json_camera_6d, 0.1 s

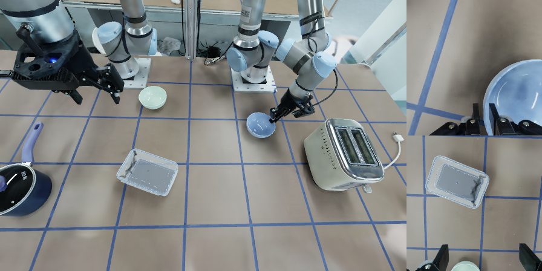R -264 -86 435, -6 49 87, -100 3 -8, 88. L 333 -73 809, -20 54 82, -91 21 -36, 16. Camera 706, 6 -50 -87
{"right": {"position": [-0.264, -0.086, 0.435], "rotation": [0.064, 0.869, -0.490, -0.996, 0.027, -0.082], "gripper": 0.088}, "left": {"position": [0.333, -0.073, 0.809], "rotation": [0.366, 0.816, -0.447, -0.909, 0.209, -0.362], "gripper": 0.016}}

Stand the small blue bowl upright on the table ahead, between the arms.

{"right": {"position": [-0.264, -0.086, 0.435], "rotation": [0.064, 0.869, -0.490, -0.996, 0.027, -0.082], "gripper": 0.088}, "left": {"position": [0.332, -0.072, 0.810], "rotation": [0.365, 0.817, -0.447, -0.909, 0.208, -0.362], "gripper": 0.000}}
